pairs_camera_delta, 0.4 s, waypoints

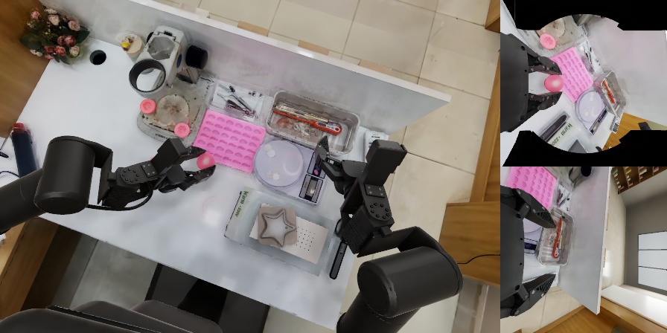R 236 -64 615, 13 -68 72, 99 16 -2, 108. L -118 -15 704, 55 -23 80, 55 82 -14, 46. Camera 780, 0 -17 -99

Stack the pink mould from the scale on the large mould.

L: position x=-107 y=+3 z=+14 rotation rx=-0.4 ry=-1.7 rz=-5.0 grip=-11
